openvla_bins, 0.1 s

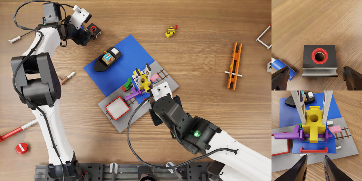R 67 28 770, -32 -41 85, 89 -43 13, 24. L -210 -261 975, 47 -28 84, 75 63 -21, 73. Camera 890, -1 -31 -95

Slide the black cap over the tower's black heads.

128 128 128 128 128 128 66 129 127 130 128 128 128 206
